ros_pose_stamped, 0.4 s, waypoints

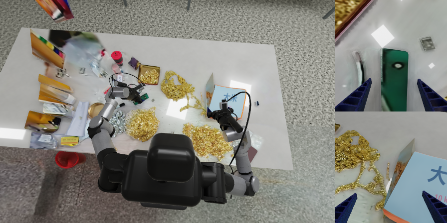R 438 -317 207, 79 22 -57, 27 -96 0, 103. L 535 232 41, 32 -39 -86, -78 -63 0, 71. Camera 58 -12 1209, 30 2 -95, 8 -100 1
right_pose: {position: {x: 0.4379, y: -0.3170, z: 0.2069}, orientation: {x: -0.879, y: -0.120, z: -0.458, w: 0.061}}
right_gripper: {position: 0.1034}
left_pose: {position: {x: 0.5350, y: 0.2316, z: 0.0413}, orientation: {x: 0.871, y: -0.416, z: 0.235, w: 0.113}}
left_gripper: {position: 0.0710}

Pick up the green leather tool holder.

left_pose: {position: {x: 0.5373, y: 0.2302, z: 0.0150}, orientation: {x: 0.872, y: -0.418, z: 0.231, w: 0.110}}
left_gripper: {position: 0.0700}
